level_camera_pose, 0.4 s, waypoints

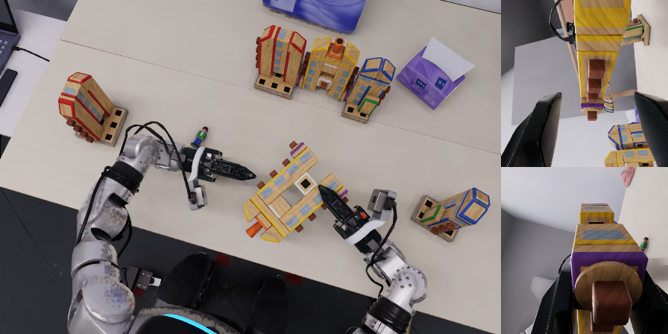R 134 695 164, -66 -9 75, 12 97 22, 31. L -4 706 197, 96 -6 -27, 13 97 22, 55. Camera 857, 0 96 29, 100 0 0
R533674291434491575512597522031 L499677299596494473513597522055

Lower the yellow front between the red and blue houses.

R533674291435491575512597522000 L513675296596494474512597523056
